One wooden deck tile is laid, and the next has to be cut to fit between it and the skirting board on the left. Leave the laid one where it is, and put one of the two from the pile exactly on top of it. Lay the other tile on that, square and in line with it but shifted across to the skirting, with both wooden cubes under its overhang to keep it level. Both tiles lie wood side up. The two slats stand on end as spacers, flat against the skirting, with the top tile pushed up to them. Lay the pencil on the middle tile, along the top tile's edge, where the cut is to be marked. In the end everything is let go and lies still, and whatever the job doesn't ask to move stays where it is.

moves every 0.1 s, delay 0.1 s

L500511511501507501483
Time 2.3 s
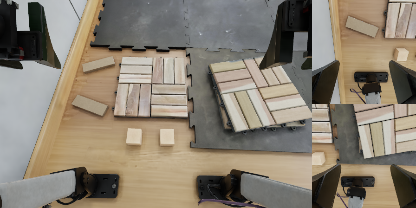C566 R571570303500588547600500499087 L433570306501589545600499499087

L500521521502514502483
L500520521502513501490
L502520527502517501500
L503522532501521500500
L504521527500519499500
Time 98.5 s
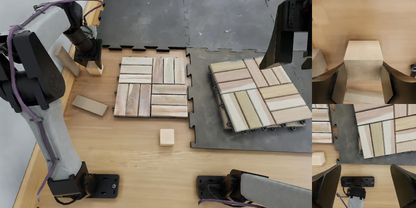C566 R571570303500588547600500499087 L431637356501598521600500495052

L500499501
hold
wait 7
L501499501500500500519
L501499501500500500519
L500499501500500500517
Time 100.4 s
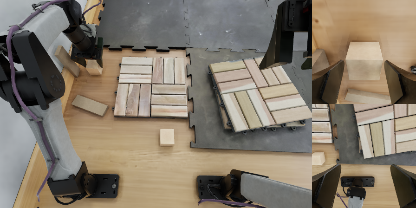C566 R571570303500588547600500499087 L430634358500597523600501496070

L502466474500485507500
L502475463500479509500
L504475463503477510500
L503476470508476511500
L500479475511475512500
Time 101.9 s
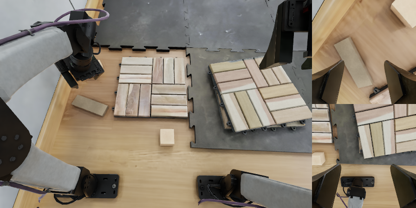C566 R571570303500588547600500499087 L431622327451583525572523565070

L494489475523478512500
L494489475524479512500
L494490474524479512500
L494492475524481512500
L493492482519485510500
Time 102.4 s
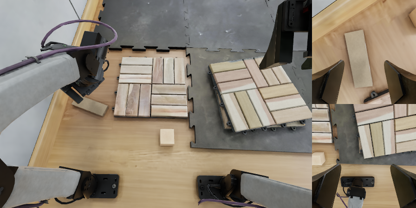C566 R571570303500588547600500499087 L432622315433568529550513586070

L492497487514489508500
L492501491511492506500
L493505491508495506500
L495505492506497505500
L496503494506498505500
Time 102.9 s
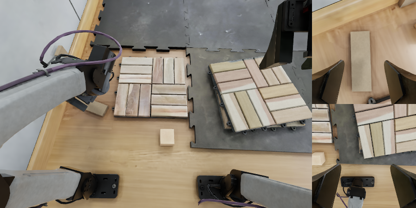C566 R571570303500588547600500499087 L431624312426561529539504592070

L496504494505498504500
L496505493504498504500
L496506492503498504500
L496504493502499504500
L496502493501499504500
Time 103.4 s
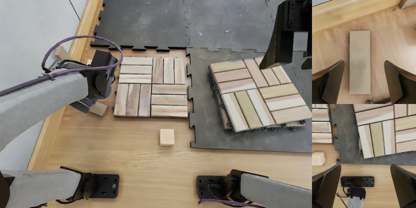C566 R571570303500588547600500499087 L431626311425559530537499593070

L496501493501500504500
L496501493500500505500
L496501493500500505500
L496500493500500504500
L496500494499500503500
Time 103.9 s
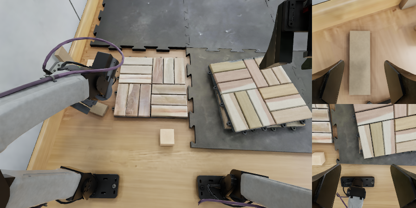C566 R571570303500588547600500499087 L431627311424557531536499593070

L497499496
L499498499
L499498499
L500498499
hold
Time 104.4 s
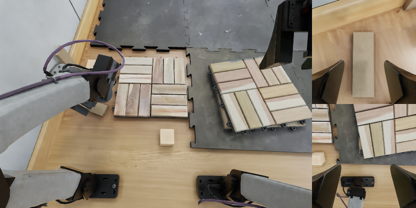C566 R571570303500588547600500499087 L430627310423556530536500593070

hold
hold
hold
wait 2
L499510499
L498517499
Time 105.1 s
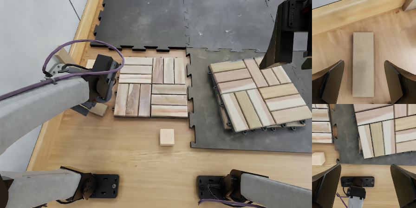C566 R571570303500588547600500499087 L430627310423556530536500593070

L498522499
L498518502
L499517504
L499517503
L499518502
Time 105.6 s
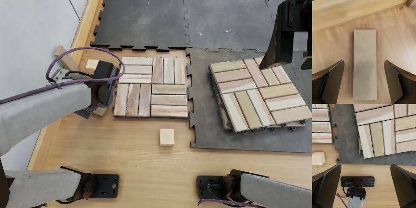C566 R571570303500588547600500499087 L430631309423555532537498593070

L498517501
L499516502
L499516502
L499517501
L498515500
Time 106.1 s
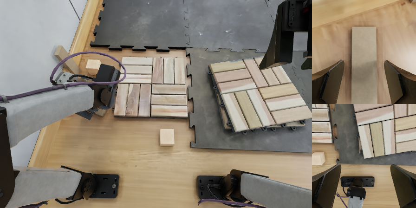C566 R571570303500588547600500499087 L430635309423555532537497593070

L498512500
L499509501
L498508500
L498508500
L498506500
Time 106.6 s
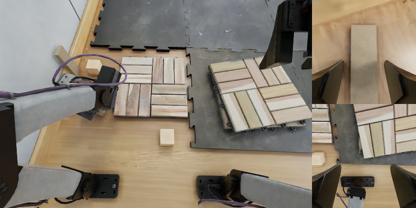C566 R571570303500588547600500499087 L430637309423555532537498593070

L498504500
hold
hold
hold
hold
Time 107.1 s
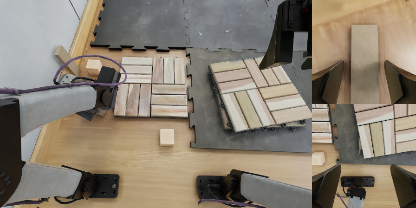C566 R571570303500588547600500499087 L429638309423555531537500593070

L501500500500499500460
L501500500500499500460
L501500500501499500460
L501499500501499500460
L501499500501499500460
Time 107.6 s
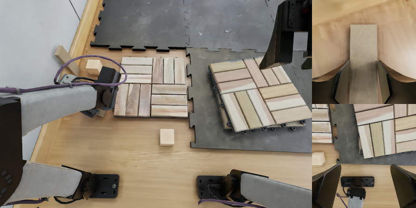C566 R571570303500588547600500499087 L429639309423555531537500593047

L501499500501500500460
L501481500498501500490
L500464500497502501490
L499459502491506502490
L498460502486510503490
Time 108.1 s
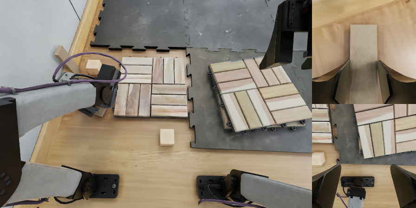C566 R571570303500588547600500499087 L429635310422556529537502593047

L496472498479514504490
L494481495474516505490
L494484495473517505490
L495485498473517505490
L495487499473518504490
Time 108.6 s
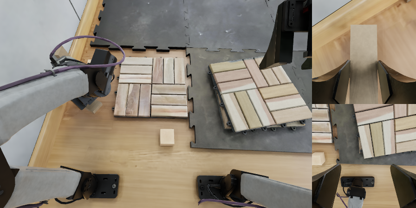C566 R571570303500588547600500499087 L428625311423558528549524584047

L495490499473518504490
L495492498472519504490
L495493499472519504490
L495492500473519504490
L495492500473519504490
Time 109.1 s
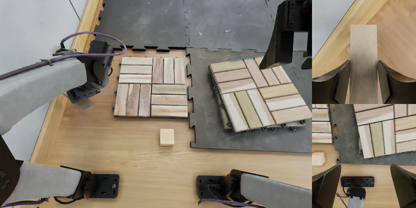C566 R571570303500588547600500499087 L427622312425561525561549562047

L495492501474519503490
L494492501474519503490
L494492501474519503490
L494492501473520503490
L495492501473520502490
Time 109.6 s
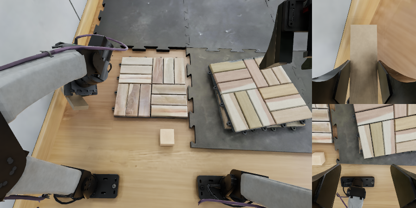C566 R571570303500588547600500499087 L425620313427564522568567531047

L495492501474520502490
L495492501474520502490
L494492501474521502490
L494493502474521501490
L494493502474521501490
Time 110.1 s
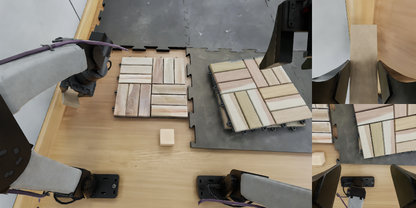C566 R571570303500588547600500499087 L423618314429567519568573495047

L494493503474521501490
L495493503474521501490
L495494503474521501490
L495494503475521500490
L494494503475521500490
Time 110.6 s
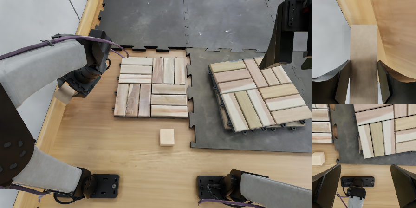C566 R571570303500588547600500499087 L422617315431570516561569460047

L494494503475522500490
L494495503475522500490
L495496504474522500490
L495496504475522499490
L495496505475522499490
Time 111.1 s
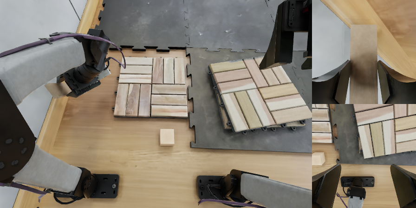C566 R571570303500588547600500499087 L420616316433573512546554430047

L494497504475523499490
L494498505475523499490
L494500506475523498490
L495500506476523498490
L494502507476523498490
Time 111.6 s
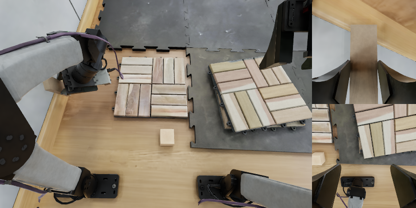C566 R571570303500588547600500499087 L418615317435575508526533409047

L494502507476523497490
L492508506476523497490
L490512506477523497490
L489517505483517497490
L489520504489512498490
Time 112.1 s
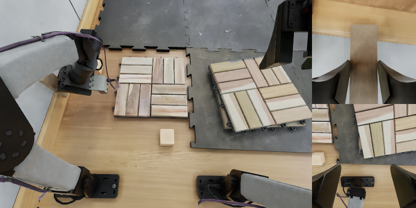C566 R571570303500588547600500499087 L414617319437578504504508400047

L490522503493508498490
L492520503496505498490
L494517503498504498490
L494515502499503499490
L494515501
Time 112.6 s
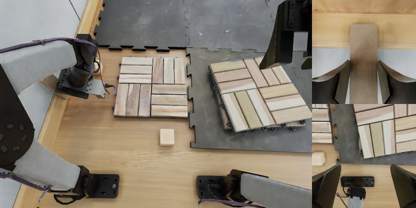C566 R571570303500588547600500499087 L412622320438579503497501400047

L495515500
L495515500
L495512500
L496509500
L496506499
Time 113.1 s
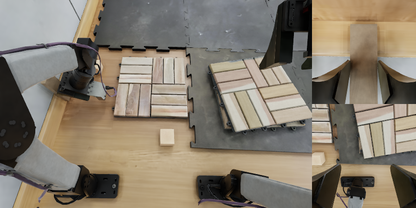C566 R571570303500588547600500499087 L411626320439579503496501400047

L496505499
L496505498
L496505498
L497503498
L497501499
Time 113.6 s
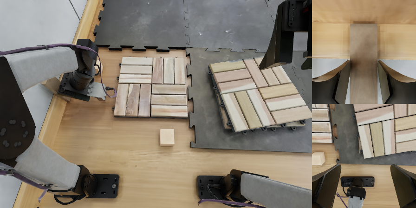C566 R571570303500588547600500499087 L411627320439579504496501400047

L498500499
L498500499
L498500499
L498500499
L498500499
L498500499
L498500499
L498500499
L498500499
L498500499
L498500499500499500540
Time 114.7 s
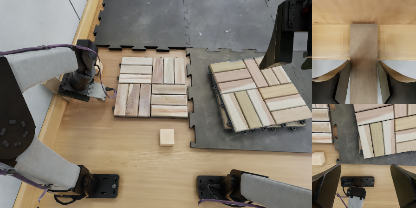C566 R571570303500588547600500499087 L411628320439579504495501400047

L498500499500499500540
L498500499500499500535
L505499502
L507500503
L506500502
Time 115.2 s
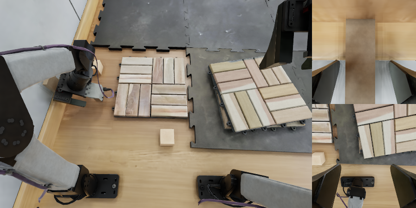C566 R571570303500588547600500499087 L408628319438579502497500400086

L505500502
L505500502
L503500501
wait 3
L516490500
L531480499
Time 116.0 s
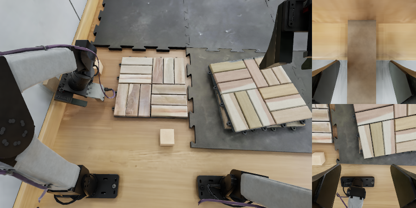C566 R571570303500588547600500499087 L410627319438579503496500400086

L541475496502498498500
L542475491504494497500
L532481484503491496500
L531486477506486493500
L533490473509482491500
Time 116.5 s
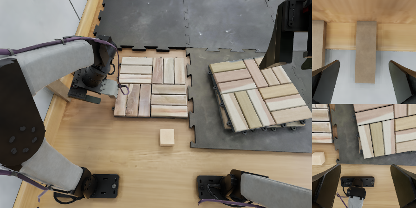C566 R571570303500588547600500499087 L425622320440579505496503400086

L528492476509483491500
L531491476511481490500
L533490475513479489500
L528489479511482490500
L531490477511481489500
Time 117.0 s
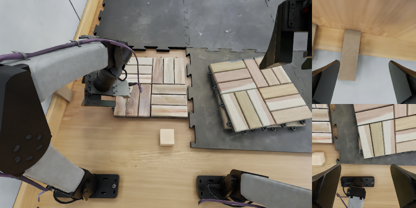C566 R571570303500588547600500499087 L437622312446584503514512402086

L533490475512479488500
L528490478510481490500
L532490477510480489500
L534491475510478488500
L529491479508481489500
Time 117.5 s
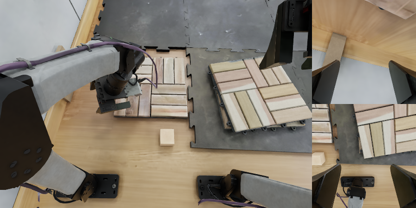C566 R571570303500588547600500499087 L449622306453588503534521408086

L533489478509480489500
L536489477509478488500
L530489480507481489500
L534489478507480488500
L536488477507477488500
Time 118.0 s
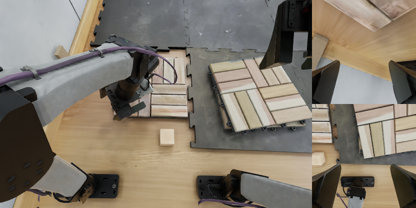C566 R571570303500588547600500499087 L461623299462592503553525419086

L530488480506480489500
L535487479506479488500
L536487478506477488500
L532487481505480489500
L535487480505479488500
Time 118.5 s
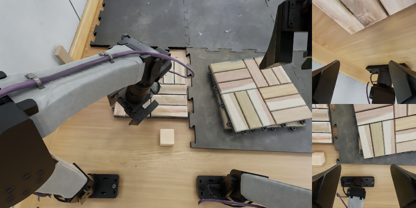C566 R571570303500588547600500499087 L473622293470595503571525434086

L537487479504476488500
L532486482504480489500
L536486481503479488500
L538487479503477488500
L533487482502480489500
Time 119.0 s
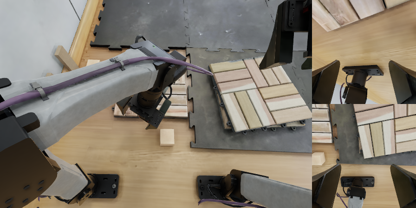C566 R571570303500588547600500499087 L485621288478598503585521452086

L536487481502478488500
L539487481501476487500
L534487484501480488500
L537487484501480488500
L536489486501480488500
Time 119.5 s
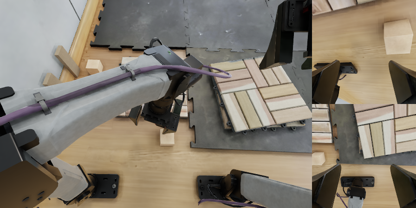C566 R571570303500588547600500499087 L497620281486599502595514472086

L537489487501480487500
L530490491501484489500
L524496495501488490500
L520500498501491491500
L518503499501493491500
